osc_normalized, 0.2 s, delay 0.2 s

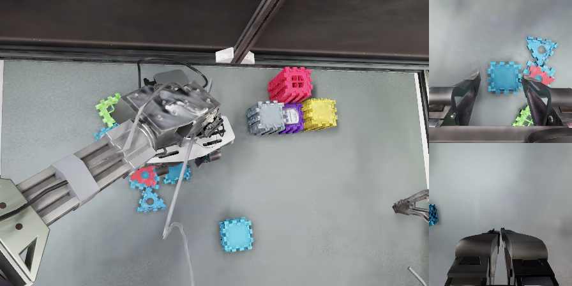R 133 -256 105, 8 43 -90, 2 -90 -43, 0. L 227 110 39, -23 0 -97, -26 96 6, 54. Camera 144 192 713, 16 -20 -96, -5 -98 20

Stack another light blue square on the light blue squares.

[0.000, 0.000, 0.000, 0.000, 0.000, 0.000, 1.00, -0.002, 0.005, 0.003, 0.000, 0.000, 0.000, -1.00]
